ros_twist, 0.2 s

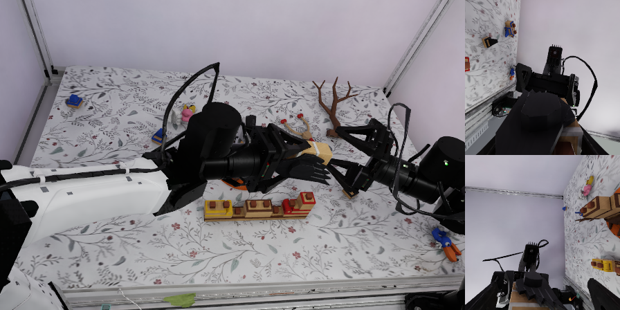R 260 -103 252, 55 83 -8, 2 -10 -99, 95. L 220 -9 268, 19 -97 -16, 14 -13 98, 63. Camera -122 206 699, 62 -18 -77, -10 -98 15

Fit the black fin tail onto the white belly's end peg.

right_twist: {linear: {x: 0.028, y: -0.036, z: -0.092}, angular: {x: -0.68, y: 0.12, z: -0.07}}
right_gripper: {position: 0.095}
left_twist: {linear: {x: 0.000, y: -0.002, z: 0.003}, angular: {x: 0.00, y: 0.00, z: 0.00}}
left_gripper: {position: 0.051}
